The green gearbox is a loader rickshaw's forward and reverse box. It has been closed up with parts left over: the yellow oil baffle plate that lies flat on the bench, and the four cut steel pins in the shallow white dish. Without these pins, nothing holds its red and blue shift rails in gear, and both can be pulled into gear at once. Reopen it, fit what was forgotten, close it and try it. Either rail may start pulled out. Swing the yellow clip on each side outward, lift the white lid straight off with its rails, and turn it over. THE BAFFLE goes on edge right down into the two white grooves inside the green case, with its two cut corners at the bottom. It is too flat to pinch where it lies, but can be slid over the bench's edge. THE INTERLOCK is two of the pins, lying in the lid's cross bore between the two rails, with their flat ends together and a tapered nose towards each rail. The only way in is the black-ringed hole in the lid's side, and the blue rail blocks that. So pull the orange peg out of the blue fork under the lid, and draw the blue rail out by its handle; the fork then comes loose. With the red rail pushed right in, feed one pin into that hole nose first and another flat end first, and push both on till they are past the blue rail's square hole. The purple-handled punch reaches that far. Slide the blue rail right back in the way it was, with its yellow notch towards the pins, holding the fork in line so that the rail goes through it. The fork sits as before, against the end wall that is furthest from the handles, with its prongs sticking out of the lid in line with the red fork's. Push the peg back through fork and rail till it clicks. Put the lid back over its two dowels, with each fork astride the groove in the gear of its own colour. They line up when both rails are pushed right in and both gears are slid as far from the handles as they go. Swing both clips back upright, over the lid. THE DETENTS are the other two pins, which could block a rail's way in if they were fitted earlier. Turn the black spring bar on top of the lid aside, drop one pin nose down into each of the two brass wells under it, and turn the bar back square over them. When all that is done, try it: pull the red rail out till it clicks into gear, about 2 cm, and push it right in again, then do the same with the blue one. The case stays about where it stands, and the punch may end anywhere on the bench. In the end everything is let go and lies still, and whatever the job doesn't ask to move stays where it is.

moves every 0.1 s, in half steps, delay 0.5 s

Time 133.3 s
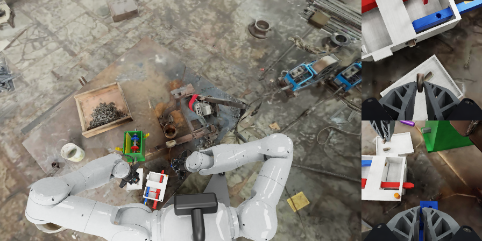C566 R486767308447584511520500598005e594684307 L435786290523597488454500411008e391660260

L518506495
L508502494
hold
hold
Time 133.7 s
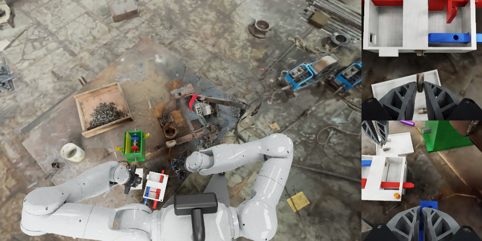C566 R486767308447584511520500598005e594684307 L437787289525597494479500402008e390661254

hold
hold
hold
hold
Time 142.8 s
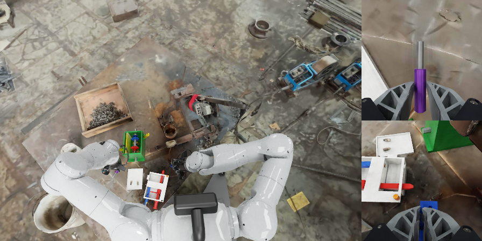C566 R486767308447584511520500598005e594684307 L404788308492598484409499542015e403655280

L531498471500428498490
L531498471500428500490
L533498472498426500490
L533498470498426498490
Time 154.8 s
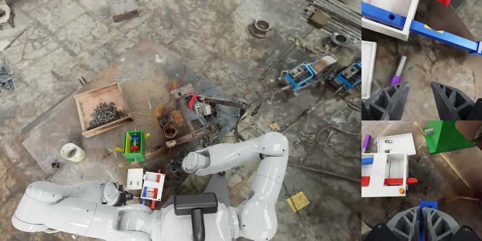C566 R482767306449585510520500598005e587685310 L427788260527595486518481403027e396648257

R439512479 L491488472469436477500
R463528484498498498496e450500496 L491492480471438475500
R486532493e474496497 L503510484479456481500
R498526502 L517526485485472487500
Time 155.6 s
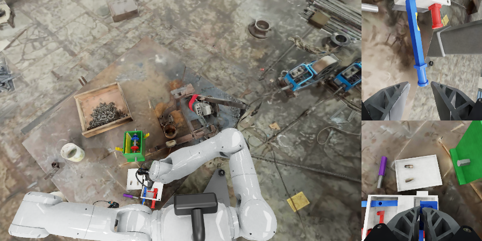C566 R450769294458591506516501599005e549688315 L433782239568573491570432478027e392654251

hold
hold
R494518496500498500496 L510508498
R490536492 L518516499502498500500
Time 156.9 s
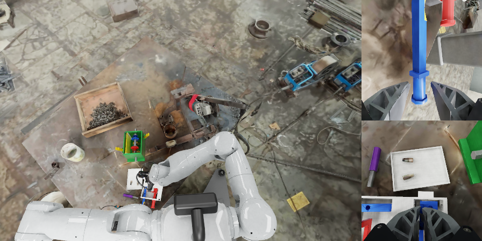C566 R449782293458591506515500599005e545694314 L443791237571570496569429486027e387665246

L500500500502498500472
L500500496500500500485
L502500498498500500485
L502500498498500500485
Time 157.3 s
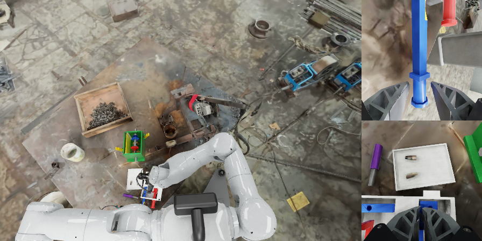C566 R449783292459591506515500599005e544696313 L443791237571570496569429486027e387666246

hold
hold
hold
hold
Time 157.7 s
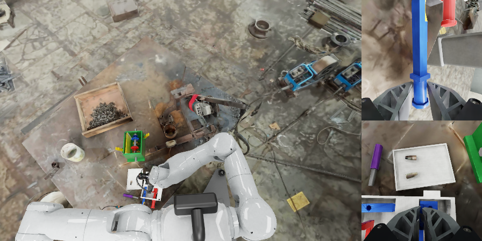C566 R449783292459591506515500599005e544696313 L443791237571570496569429486016e387666246

L498494500496502500490
L496488500490504502490
L496484506490504502490
L495484512492504502490
L499490522
L503496530
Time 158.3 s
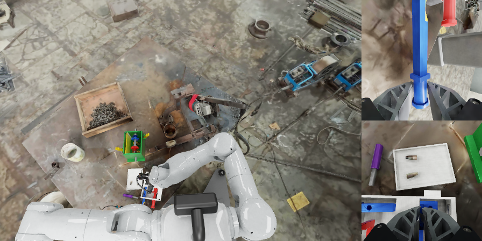C566 R449783292459591506515500599005e544696313 L443791237571570495569429487016e387666246

L504500532
L504500536
L506500542
R498500494 L506500546
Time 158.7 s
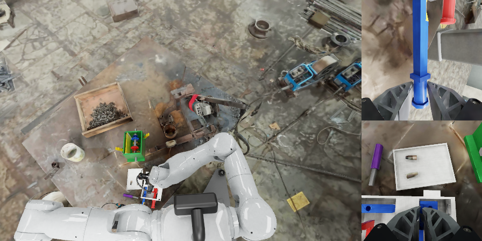C566 R449783292459591506515500599005e544696313 L442789237570570488570429490016e388663247

R498500492 L504498540
R498500492 L504498540
R498500492 L502500534
R498500492 L503500528
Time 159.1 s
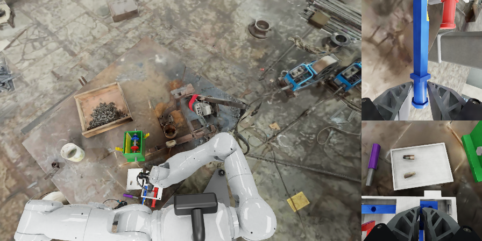C566 R449783293459591507516500599005e544696313 L443789242570570487570429491016e388663247

R498500492 L501500520
R498500492 L501500520
R498498492 L499498518
R498498492 L499498516
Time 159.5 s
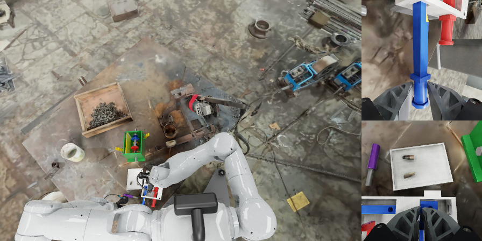C566 R449783293459591507516500599005e544696313 L444788247570570487570429491016e388664247

R498498492 L499498516
R498498492 L499498516
R498498492 L499498516
R498498492 L499498516
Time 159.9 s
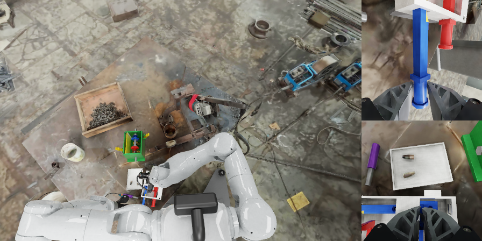C566 R449783293459591507516499599005e544696313 L444789248570570487570429491016e388664247

R498498492 L499498514
R498498492 L499498514
R498498492 L499498514502500498514
R498500492 L499498514
R498500492 L499500512
R498498496 L498502500500498502490
R498498496 L496502500500498502489
R498500496 L498500498500500500493
R498500496 L496500498500502500494
R498500496 L496500498500500500494
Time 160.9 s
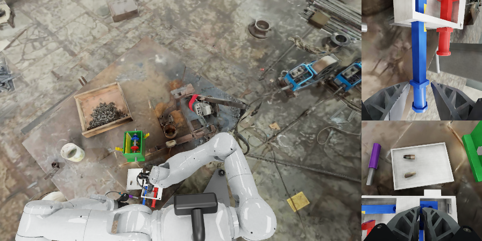C566 R449783292459591507516500599005e544696313 L444788250571570488569428490028e388664247

R498498496 L500502506
R498498496 L501502514
L503504522
L505504530504498502490
R498500496 L504504534506496502490
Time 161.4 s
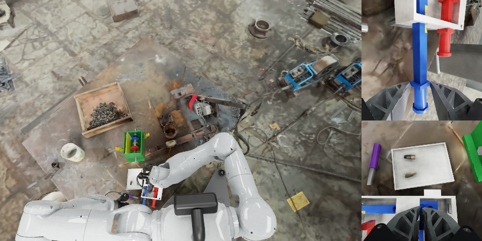C566 R449783292459591507516500599005e544696313 L444788250570570488569429490025e388664247

R498500496 L502504536508496500504
R500500494 L500504532508498500500
R500500490 L499504530508498502500
R500500490 L495504528508498502490
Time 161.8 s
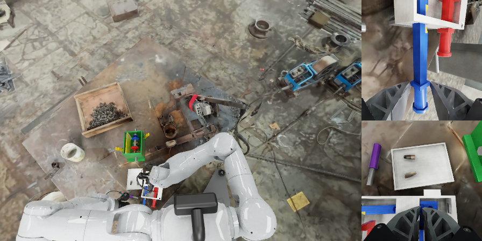C566 R449783292459591507516500599005e544696313 L445788250570570486569428492025e387665246

R501502488 L495504528508498502504
R501502488 L495504526506498502500
R501500488 L495504526506498502500
R501500488 L495504528508498502500
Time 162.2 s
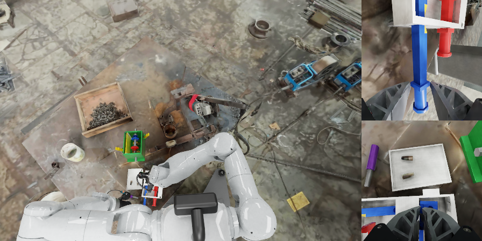C566 R449783293459591508516499599005e544696313 L446789251571569487569428492025e387666246

R501502488 L495504526508498502500
R501502488 L495504526508498502500
R501500488 L495504526508498502500
R501500488 L495504526508498502514
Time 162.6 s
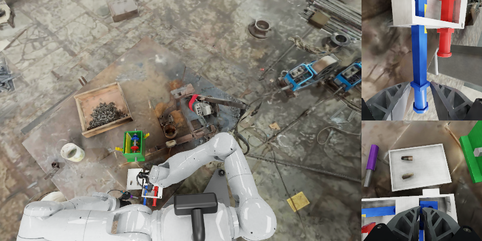C566 R449783293459591508516499599005e544696313 L446788251571569486569428493025e387666246

R501502488 L495504524508498502500
R500502496500494500496 L494502504
R500502504500494500496 L496502494498500500496
R502500508500494500496 L493498478502496500495
R501500512 L490496463504490502500
R501500514502496498496 L491494445506484500500
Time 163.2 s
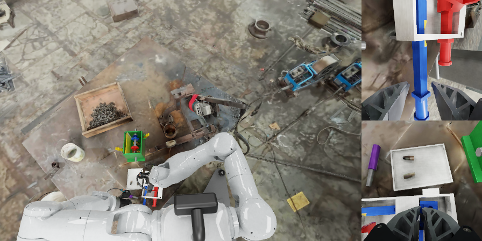C566 R449783292458591506516500599005e544695313 L446789255570570490570429490037e387666246

R501500514502494498496 L493496444514480499500
R501500514 L495498444514478499500
R501500512 L496500452514478499500
R501500512 L500500464510484498500
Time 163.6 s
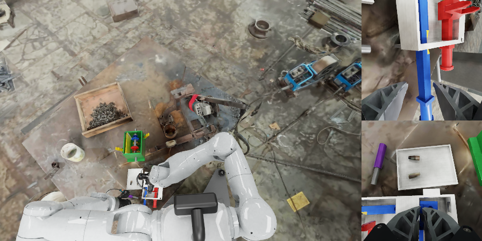C566 R449783291458591503511501599005e544695313 L445789253570571495570430490033e388665246

R501500512 L497500470506490498500
R502500508 L497500484502494500500
R502500506 L499502486
R502500506 L500502492
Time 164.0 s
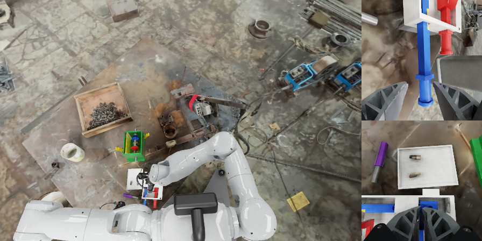C566 R449783292458591502508502600005e544694314 L444788246570569517571430491033e388664246

R500500506 L500500494
R500500506 L502498494
R500500504 L502498494
L500500494
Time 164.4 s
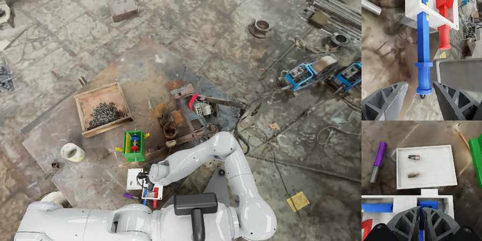C566 R449783292458591502508501600005e544694314 L444788243569568522571430493033e387666245

L500500494
L498500494
L498500494
L498500494
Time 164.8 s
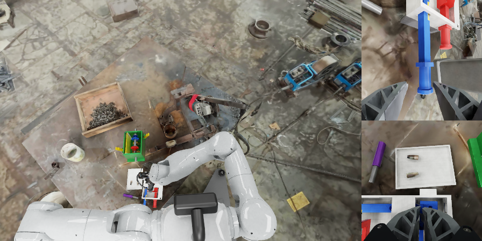C566 R449783293459591503508501600005e544694314 L444788243569569522571430493033e387666245

L498500494
L500500494
L500500494
L500500496
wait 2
L501498482498502498500
R500500498500498500496 L504496468496502498500
R498500496500496500496 L504496468494500498500
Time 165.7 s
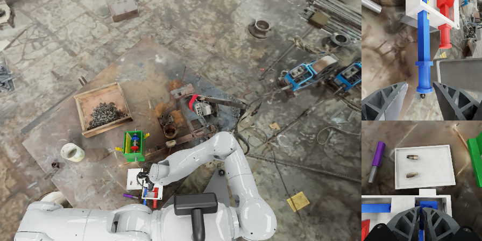C566 R449783293459591503508501600005e544694314 L444788243569569522571430493033e387666245

R498500496500494500496 L505496474
L505498486498500500474
L502500494498500500474
L502500500500500498487
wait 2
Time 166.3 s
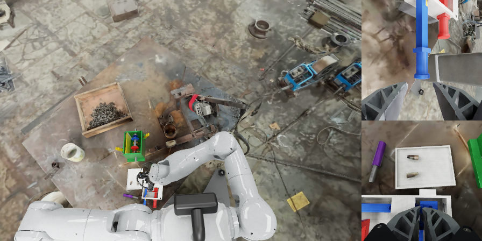C566 R448783293458591502506500600005e544693314 L444787237570568520570429495033e387666245

hold
hold
L502500510
L503500518
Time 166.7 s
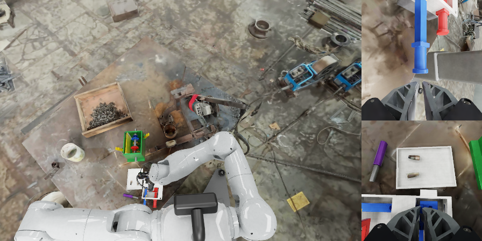C566 R448783293458591502505500600005e544693314 L444787236571568519570429495005e387667245

L503498524
L503498526
L501498526
L501500526
L501500522
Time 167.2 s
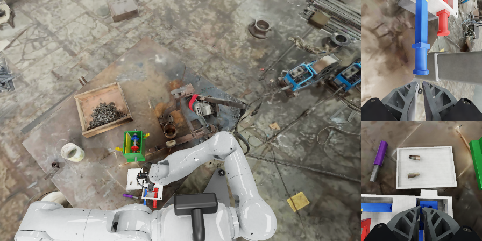C566 R448783293458591502505500600005e544693314 L445788238571568519570429495005e387667245

L503498524
L501498514
L500498506
hold
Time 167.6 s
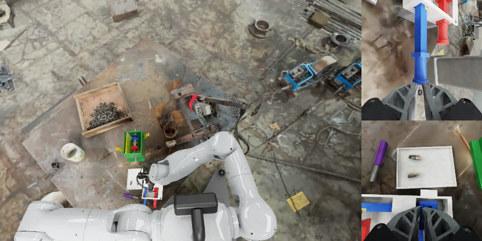C566 R448783293459591502505500600005e544693314 L445788242571568519570429496004e387666246

hold
hold
hold
hold
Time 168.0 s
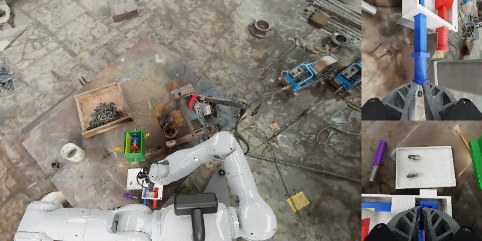C566 R448783293459591502505500600005e544693314 L445787244571568519570429495004e387665246

hold
R500500498500500500514
R500500498500500500508
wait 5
R500500502500500500510
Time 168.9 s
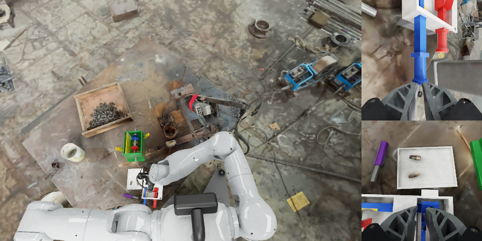C566 R448783292458591502505500600013e544693314 L445787245571568520570429495004e387665246

R500500502500500500510
R500500502500500500506
hold
hold
hold
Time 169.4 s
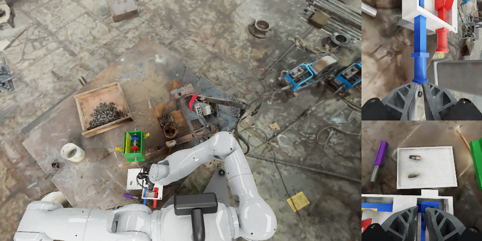C566 R448783292458591502505500600015e544693314 L445787245571568520570429495004e387665246

R510482502
R518464501
R520452505504500502500
R522450505
R519478525520500499484
R514506547538500498484
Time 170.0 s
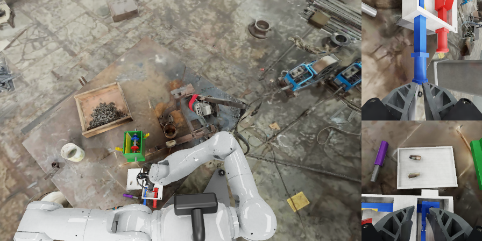C566 R449782292459591501505501600022e545692314 L445787245571568520570429495004e387665246

R508528540536498498493
R502538536532498498500
R495542526518500499500
R487542513
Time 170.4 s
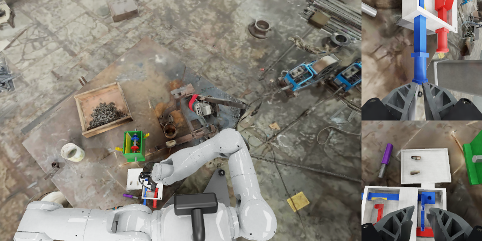C566 R453774295458590509506493600014e547689315 L445787245571568520570429495004e387665246

R487534511
R490526508
R494514504 L502500510
R500506500 L501500518
